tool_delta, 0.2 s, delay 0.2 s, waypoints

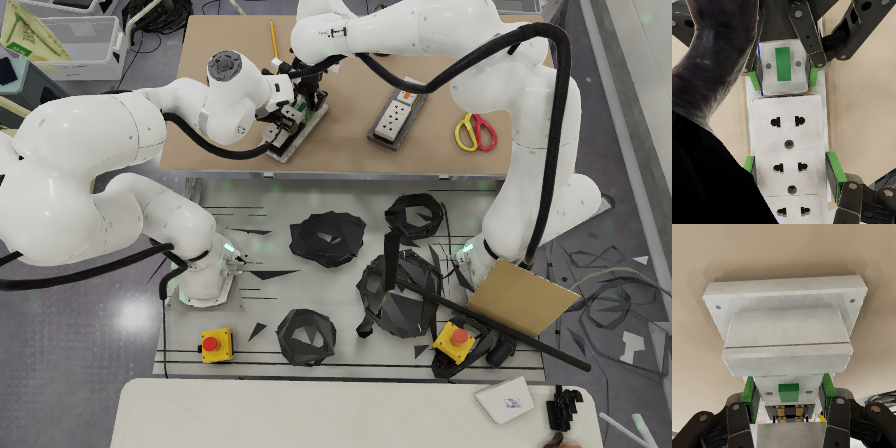R -120 953 708, -22 91 -35, 84 -1 -54, 47. L -167 913 636, 17 95 26, 84 0 -54, 59. Camera 987, -2 94 35, 100 2 0

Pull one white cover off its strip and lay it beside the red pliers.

R501500500500500501524 L500484498500499501460
